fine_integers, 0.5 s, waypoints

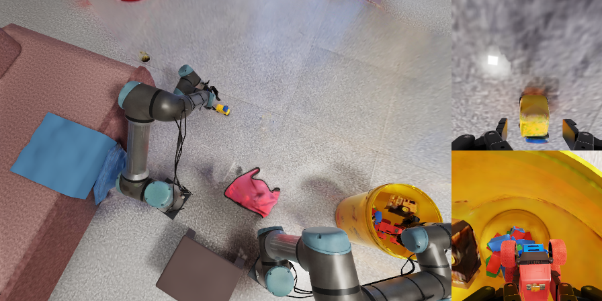R 450 -639 322, -1 0 -100, -100 -8 1, 38. L 623 441 62, 11 -57 -81, 98 19 0, 69. Camera 76 3 1386, 24 16 -96, 56 -83 0
45015,-63934,32207,23085,-21242,-58,3779,62252,44056,6221,16654,20143,-5305,6931

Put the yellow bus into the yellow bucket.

44817,-63949,22452,23076,-21254,-103,20,62599,42414,3913,16627,20157,-5285,2985
